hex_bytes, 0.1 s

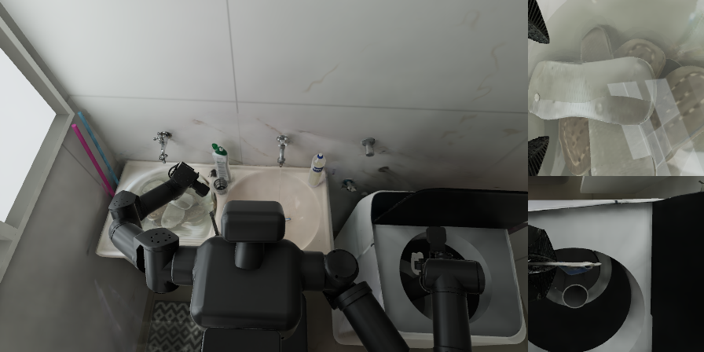R 568 1116 280, 24 92 31, 97 -22 -12, 3. L -426 1359 692, -46 88 11, -38 -8 -92, 95. Camera 1363, 1 87 50, 100 -1 0

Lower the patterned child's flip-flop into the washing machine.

72A8BF90585275C7E2FFF800800800800800800000
